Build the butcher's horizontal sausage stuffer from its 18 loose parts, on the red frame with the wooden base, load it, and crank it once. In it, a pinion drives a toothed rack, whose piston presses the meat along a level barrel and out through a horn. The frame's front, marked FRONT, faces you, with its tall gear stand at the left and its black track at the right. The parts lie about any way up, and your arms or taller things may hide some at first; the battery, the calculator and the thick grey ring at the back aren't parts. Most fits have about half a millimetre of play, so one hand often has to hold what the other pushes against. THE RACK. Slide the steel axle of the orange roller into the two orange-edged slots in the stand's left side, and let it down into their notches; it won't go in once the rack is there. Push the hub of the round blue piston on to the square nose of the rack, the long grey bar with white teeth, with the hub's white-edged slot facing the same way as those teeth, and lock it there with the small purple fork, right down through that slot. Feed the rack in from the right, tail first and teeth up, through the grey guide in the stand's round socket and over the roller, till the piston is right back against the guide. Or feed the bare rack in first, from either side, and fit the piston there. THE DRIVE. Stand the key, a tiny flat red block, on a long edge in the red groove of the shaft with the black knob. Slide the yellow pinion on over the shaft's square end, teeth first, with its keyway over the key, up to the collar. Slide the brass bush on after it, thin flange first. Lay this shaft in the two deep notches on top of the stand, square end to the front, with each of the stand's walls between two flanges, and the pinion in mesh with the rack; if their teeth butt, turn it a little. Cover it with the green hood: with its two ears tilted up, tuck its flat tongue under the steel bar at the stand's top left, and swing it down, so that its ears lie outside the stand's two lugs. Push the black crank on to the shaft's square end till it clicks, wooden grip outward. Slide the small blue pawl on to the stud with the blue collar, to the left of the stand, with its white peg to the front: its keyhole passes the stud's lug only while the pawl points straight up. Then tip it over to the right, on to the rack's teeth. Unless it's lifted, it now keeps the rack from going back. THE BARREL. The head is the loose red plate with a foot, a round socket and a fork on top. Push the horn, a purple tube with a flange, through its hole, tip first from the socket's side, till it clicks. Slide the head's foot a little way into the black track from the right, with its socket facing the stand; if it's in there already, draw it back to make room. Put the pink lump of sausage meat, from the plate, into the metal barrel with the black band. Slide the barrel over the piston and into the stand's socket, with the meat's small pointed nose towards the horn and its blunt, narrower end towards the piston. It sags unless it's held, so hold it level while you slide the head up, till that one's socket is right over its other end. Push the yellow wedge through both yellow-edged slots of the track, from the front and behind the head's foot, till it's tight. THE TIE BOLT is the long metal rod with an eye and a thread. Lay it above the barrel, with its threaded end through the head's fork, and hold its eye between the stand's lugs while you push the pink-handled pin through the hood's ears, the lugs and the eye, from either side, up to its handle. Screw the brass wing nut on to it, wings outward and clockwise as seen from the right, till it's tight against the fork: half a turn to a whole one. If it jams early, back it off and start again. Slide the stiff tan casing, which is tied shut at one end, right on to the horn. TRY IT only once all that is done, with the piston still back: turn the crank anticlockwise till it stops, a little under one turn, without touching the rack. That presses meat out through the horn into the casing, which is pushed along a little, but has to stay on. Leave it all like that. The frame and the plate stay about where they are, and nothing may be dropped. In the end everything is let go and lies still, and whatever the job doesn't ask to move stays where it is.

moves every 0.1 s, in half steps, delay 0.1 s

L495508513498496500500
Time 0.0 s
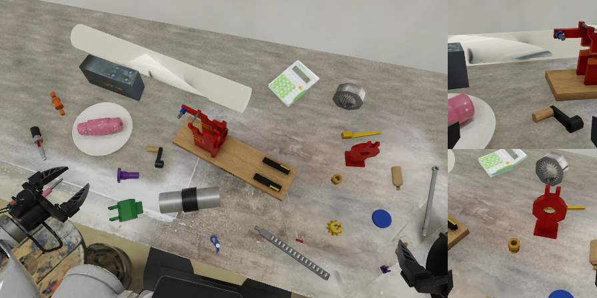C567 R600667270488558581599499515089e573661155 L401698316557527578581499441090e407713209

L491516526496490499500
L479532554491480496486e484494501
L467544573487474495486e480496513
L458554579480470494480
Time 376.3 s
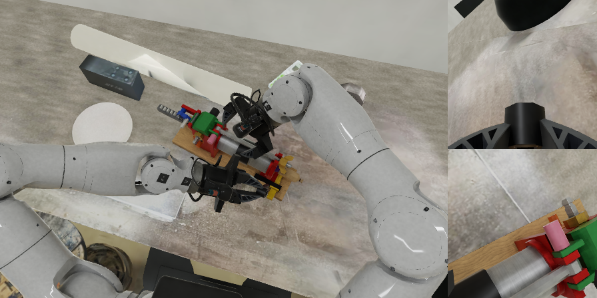C567 R506686339453588502448471581088e568616266 L522691303591541492468555423024e397621291

R445544537488512527500 L403524525445470522490
R464532524494506518500 L400522538452466523490
R482512512498502509500 L398518549456460522490e430538442
R497506503 L402514556462454521490e431546439
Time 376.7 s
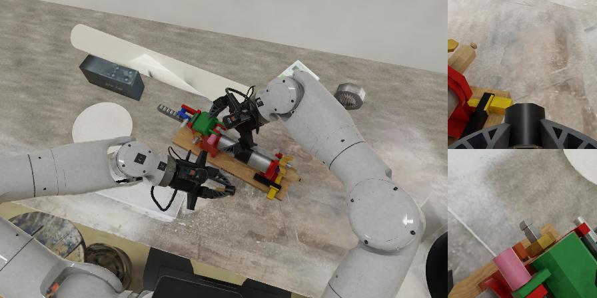C567 R494695347435576500463468587089e565628275 L502699306584554489479513403024e385623282

L409510563467446515490
L416510567470442513490
L429508569477438509490
L442506570481436506490
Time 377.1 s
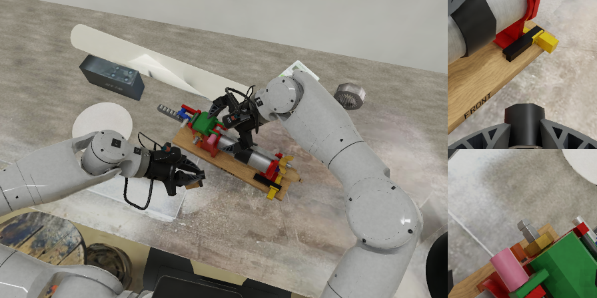C567 R493696347435576500463468587089e564629276 L480705320575566507524483404024e373634270

L464504561486436501490
L476506558489434498490e487540488
L494508546493438495490e499512506
L507510541496440493490
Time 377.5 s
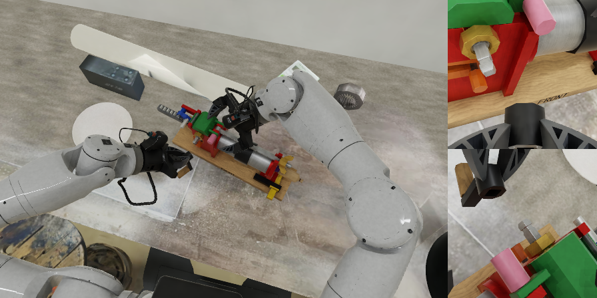C567 R493696347435576500463469587089e564629276 L472706334563569536567475430024e369641265

L511516520495458497490
L510516508496474499490
L507508505500488498490
L503508495
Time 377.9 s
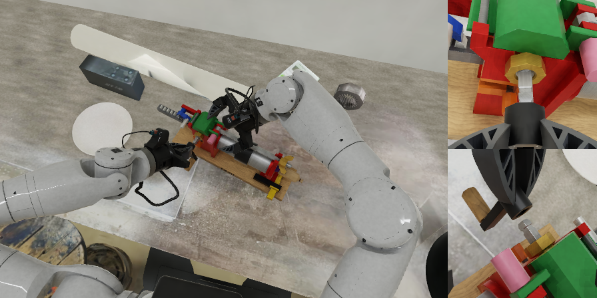C567 R493696347435576500463469587089e564629276 L474707340553567552583471452024e372636270

hold
hold
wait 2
L505500503497500497490
L506502507497502495490
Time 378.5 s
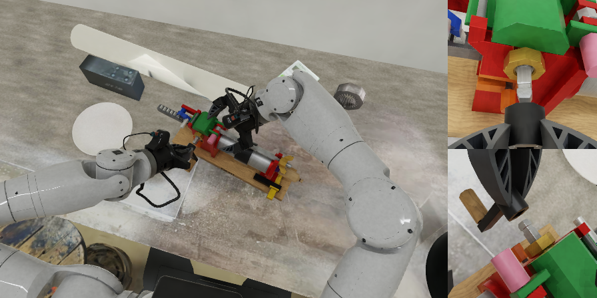C567 R493696347435576500463469587089e564629276 L474708340553567551583470452024e372636271

L504500509
L501502504
hold
hold
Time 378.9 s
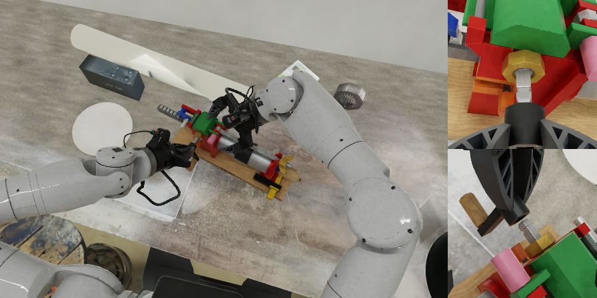C567 R493696347435576500463469587089e564629276 L475708340555567550582468452024e373635272

hold
L500498502
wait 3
L503498505
L506498511
L507500513
L506502511
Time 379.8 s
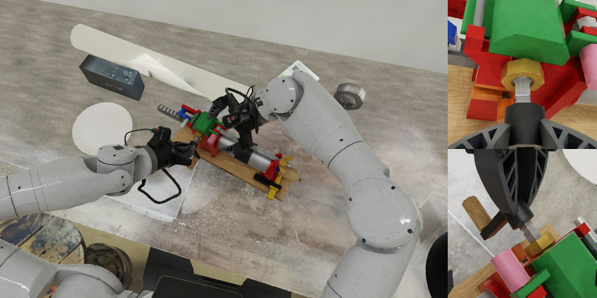C567 R493696347435576500463469587089e564629276 L475708342555566550582468452024e374634273

L504500507
hold
hold
hold
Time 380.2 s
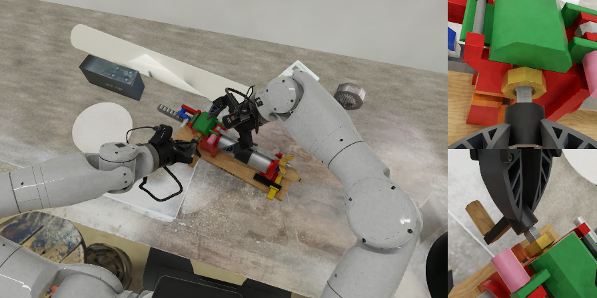C567 R493696347435576500463469587089e564629276 L476708343555567550582468452024e375633274

hold
L503500505
L506500509
L507500513
L507500515
L508500517
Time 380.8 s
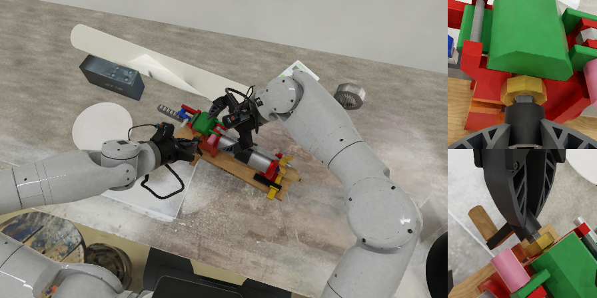C567 R493696347435576500463469587089e564629276 L477708345555567550582468452024e377631276

L507500515
L504500507
L502498508
L501498506
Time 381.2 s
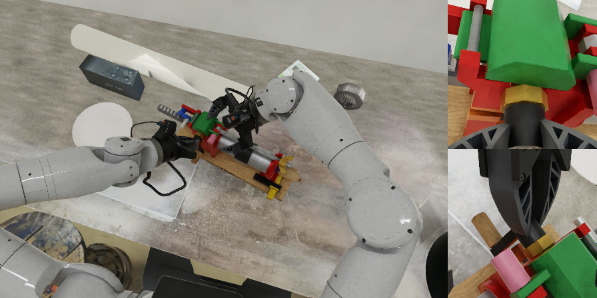C567 R493696347435576500463469587089e565629276 L478708346555567550582468452024e379630278

L501496506
L501496506
L501496506
L501496506
L501496506
L501496506
L501496506
L501496506
L501496506
L501496506
R509496494 L501496506502498498516
R518490488 L499496506502498498516
R542480478 L491488498500500500514
R559472469 L485482487
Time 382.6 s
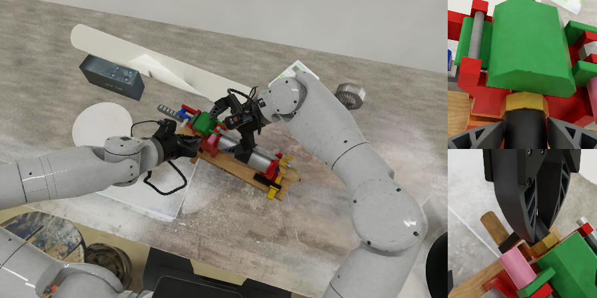C567 R494695346435576499463469587089e566628275 L478708347555566550582468452037e379630278

R575464461 L475474479496500501500
R582460455 L469474470492502502500
R577464459 L474510467479506509500
R570468462 L480548465468510515500
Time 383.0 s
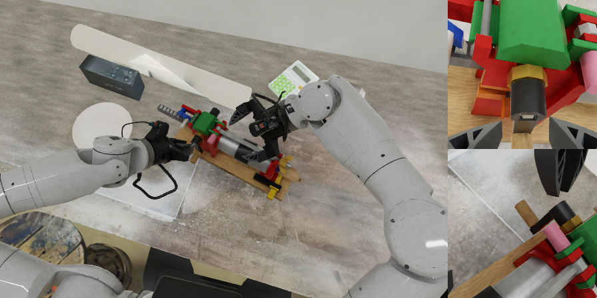C567 R510688337435576499463469587089e577624264 L473706341554572544582467453039e374633272

R547478473 L484550473474510514500
R533484485e524506476 L489536478486506509500
R514494491e514506489 L495518487493502504500
R503496497 L497510495
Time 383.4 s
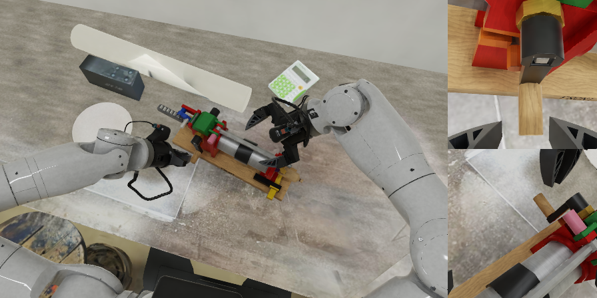C567 R519684332435576499462469587089e583623258 L471713336551581530581466453039e376630274

L498504498
hold
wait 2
L506510499
L515516501
